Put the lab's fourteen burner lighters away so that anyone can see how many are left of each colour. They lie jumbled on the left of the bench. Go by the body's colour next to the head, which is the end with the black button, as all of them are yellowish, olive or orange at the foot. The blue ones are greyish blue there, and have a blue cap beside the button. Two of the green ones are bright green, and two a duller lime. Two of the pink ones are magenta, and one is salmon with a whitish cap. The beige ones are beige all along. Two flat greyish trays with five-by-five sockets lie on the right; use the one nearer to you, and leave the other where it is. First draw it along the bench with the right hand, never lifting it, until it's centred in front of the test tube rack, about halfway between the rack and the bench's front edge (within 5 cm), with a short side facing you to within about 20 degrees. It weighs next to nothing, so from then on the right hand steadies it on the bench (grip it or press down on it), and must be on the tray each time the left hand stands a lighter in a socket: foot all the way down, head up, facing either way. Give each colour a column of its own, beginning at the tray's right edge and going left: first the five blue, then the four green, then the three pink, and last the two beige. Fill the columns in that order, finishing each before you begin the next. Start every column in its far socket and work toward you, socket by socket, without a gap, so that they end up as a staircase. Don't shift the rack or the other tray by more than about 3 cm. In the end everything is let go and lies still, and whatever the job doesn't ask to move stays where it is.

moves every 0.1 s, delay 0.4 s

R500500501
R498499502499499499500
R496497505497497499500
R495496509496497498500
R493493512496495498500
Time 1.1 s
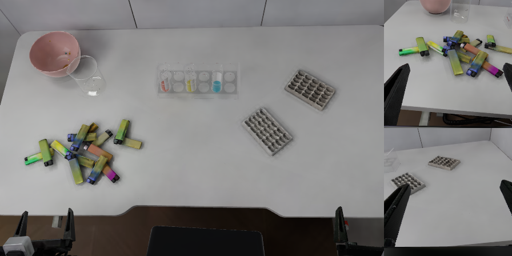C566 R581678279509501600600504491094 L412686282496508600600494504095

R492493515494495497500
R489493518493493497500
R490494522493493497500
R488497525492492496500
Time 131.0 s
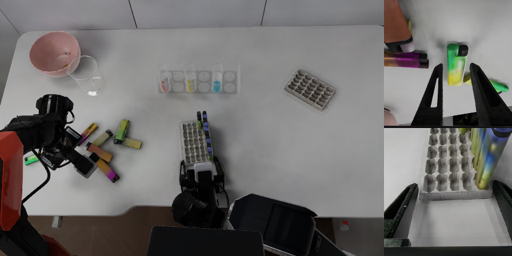C566 R496715319490536593599501510077 L406713324483598513440500420026

L500504500
L500504500500499499475
L500504499500499499475
L500504499499500499479
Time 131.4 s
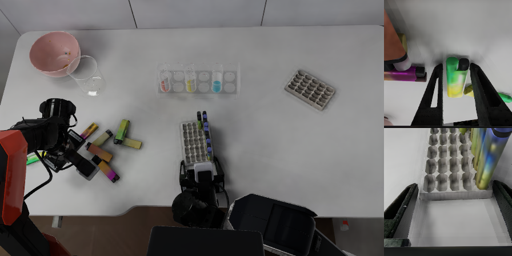C566 R496715319490536593599501510077 L406717324483598513440500420026

L500504499499500499479
L500504499499500499479
L500501499
L500499499
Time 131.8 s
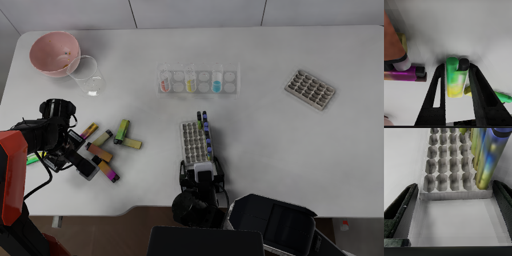C566 R496715319490536593599501510077 L406717324483598513440500420022

L500491499
L500484499
L500474502
L499467503
L499476503
L499488503
L499495501
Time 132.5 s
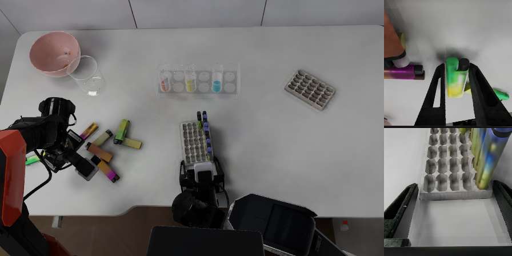C566 R496715319490536593599501510077 L407713323483598509440498420022

L499497500
L499497501
L499497501
L499497501
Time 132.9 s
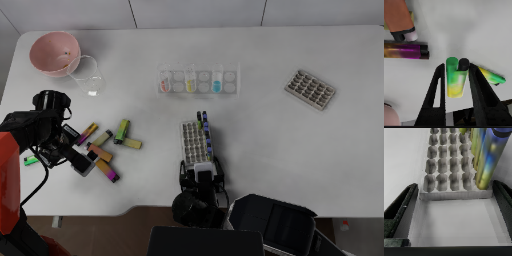C566 R496715319490536593599501510077 L407708324483598511440499420022

hold
hold
hold
hold
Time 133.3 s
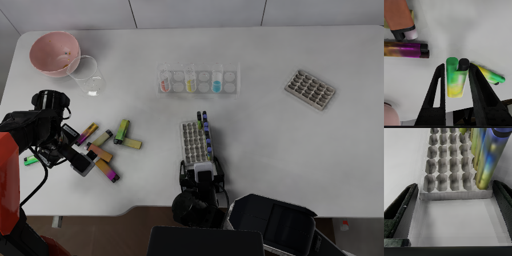C566 R496715319490536593599501510077 L406707324484598511440500420022

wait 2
L508498500503495494490
L516496500506491487490
L523492499507491485490
L527489498507491485490
L533487499507493484490
L537487500507494484490
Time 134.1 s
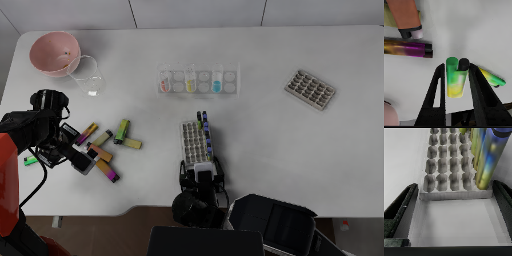C566 R496715319490536593599501510077 L410706324492599514446508416022

L526491499505497490490
L527492499504499491490
L534492500504497487490
L530493500503498489490
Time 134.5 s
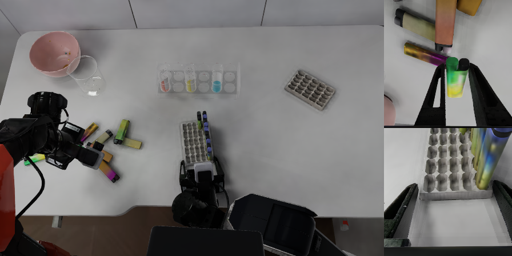C566 R496715319490536593599501510077 L422702324513596524463527411022

L531494499503499489490
L536494500502498486490
L532495499502500488490
L532496500502500488490
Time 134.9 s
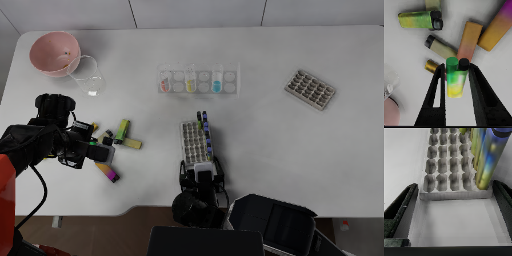C566 R496715319490536593599501510077 L433699325527592529473536411022

L537496500501499486490
L532498500500500489490
L533498500500501488490
L537498502499500485490
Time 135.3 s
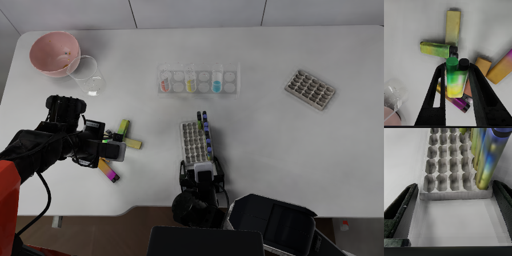C566 R496715319490536593599501510077 L443697326540586532483541411022

L530501500499501488490
L531503500498502488490
L536502502496502485490
L529503502497502489490
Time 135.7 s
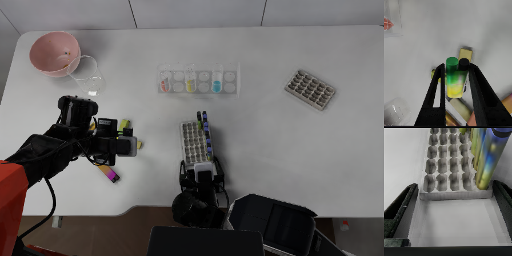C566 R496715319490536593599501510077 L457694327557574535495545411022

L529506502496502489490
L535504503494503485490
L526506502496503490490
L526509503495503490490
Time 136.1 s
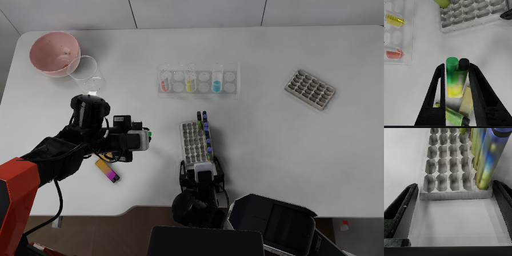C566 R496715319490536593599501510077 L468692329570563533503543410022

L532506504492504485490
L534507506492505484490
L529512505491505487490
L521513503493504491490
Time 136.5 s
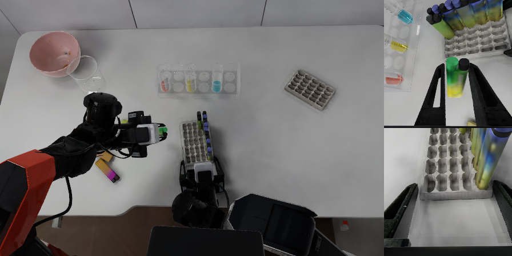C566 R496715319490536593599501510077 L478691330581552529508538408022

L517514503493504492490
L516512502493505492490
L514512502493505493490
L512512502494503495490
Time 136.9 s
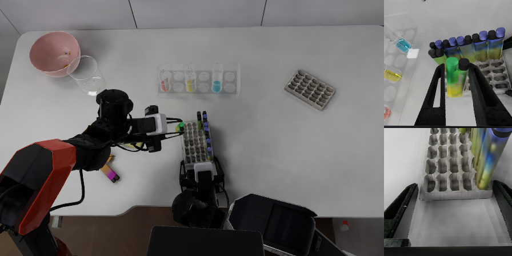C566 R496715319490536593599501510077 L488690333591536520510528405022

L509511502497502498490
L509511501
L509510501
L509510501
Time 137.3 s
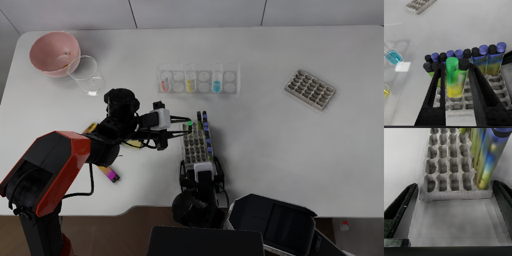C566 R496715319490536593599501510077 L493692334595527513508520402022

L508509500
L506507500
L504505499
L503504499
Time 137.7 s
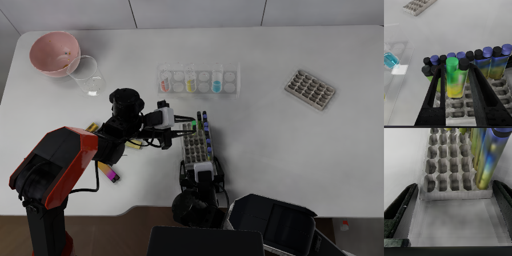C566 R496715319490536593599501510077 L495694335596527512507520402022

L502503499
L502503499
L502503499
L502503499
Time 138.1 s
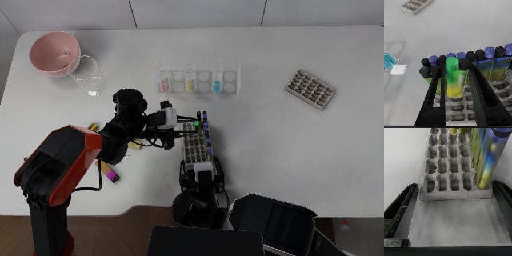C566 R496715319490536593599501510077 L496695335596527512506519402022

L501502499
hold
hold
hold
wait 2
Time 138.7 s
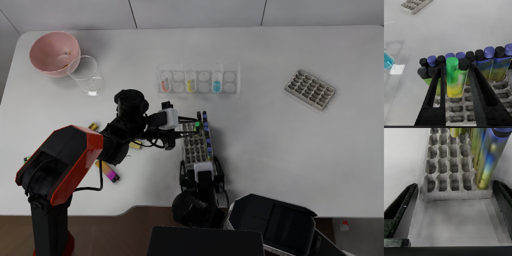C566 R496715319490536593599501510077 L496695335596527511506519402022

L505503501500498501490
L509507503500497503490
L508506500
L504505499
L501505500
L500505500
L500505500
L501505500
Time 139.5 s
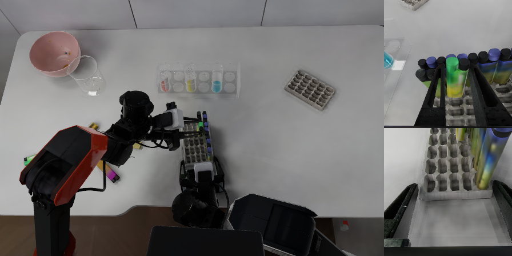C566 R496715319490536593599501510077 L499698335595529514509519402022

L502505499
L501505498
L501505498499500500490
L500505498497500498490
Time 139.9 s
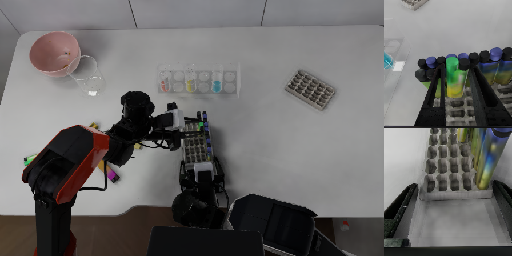C566 R496715319490536593599501510077 L499698336595529514509520402022

L499505498496500498490
L498506501494500497490
L496505504491500496490
L497505503493501498490
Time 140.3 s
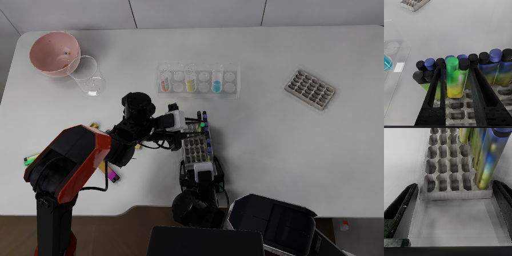C566 R496715319490536593599501510077 L500699335595527514509519402022

L497506502495501499490
L497505502496500498490
L497504502497500498490
L498504501
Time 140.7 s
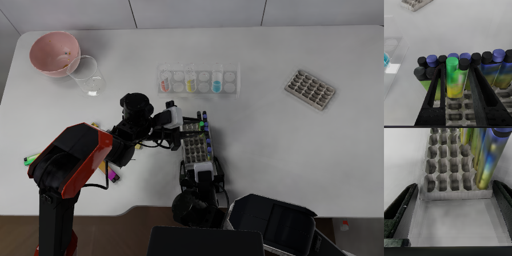C566 R496715319490536593599501510077 L499699336596524512510511401022

L498503500
L499502499
hold
hold
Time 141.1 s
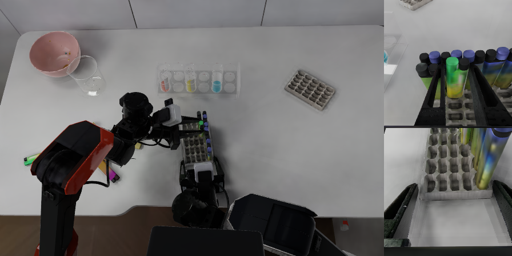C566 R496715319490536593599501510077 L499700337597523512510508401022

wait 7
L500500500500500500514
hold
hold
L500499501501500500492
L500499502501500500491
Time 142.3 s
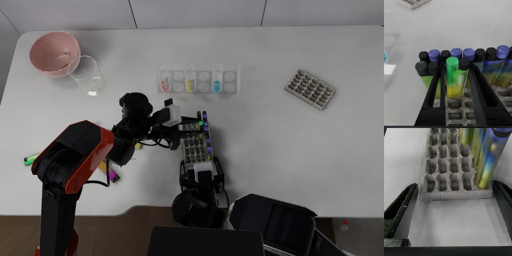C566 R496715319490536593599501510077 L499700337597523511510508401023

L500499502500499500494
hold
hold
hold
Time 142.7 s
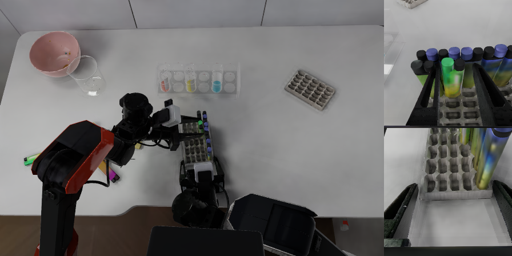C566 R496715319490536593599501510077 L499701336597523511509507401027

L497498500
L494496499
L487491499
L481488498
L473486499497493503500
L468486498493487505500
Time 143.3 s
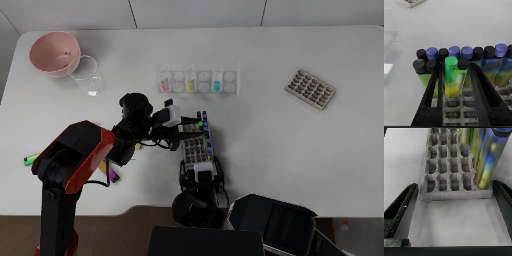C566 R496715319490536593599501510077 L498701336597523511510506401026

L463483496491484506500
L461481495492484506500
L474482497497490503500
L474483498497490502500
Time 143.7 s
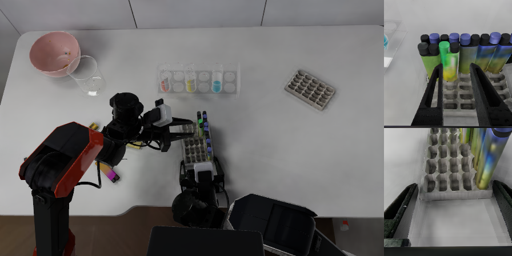C566 R496715319490536593599501510077 L490700335594529516517500401026

L467488497493487504500
L473491497495490504500
L471487498496490503500
L466490497493487505500
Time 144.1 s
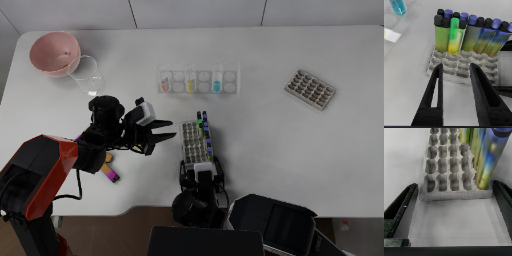C566 R496715319490536593599501510077 L479696334588538528533492406026

L472491498495489503500
L471489498496489503500
L465492497492487505500
L473492498494490503500
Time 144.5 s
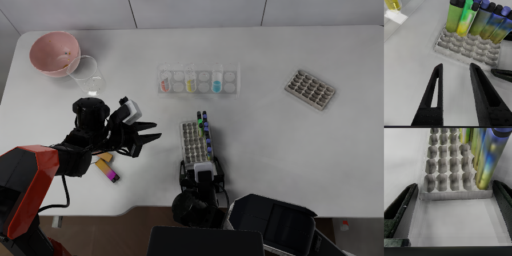C566 R496715319490536593599501510077 L466696333579549536549483415026

L472490501496489503500
L466494499493486504500
L473494499495490503500
L472493499495490503500
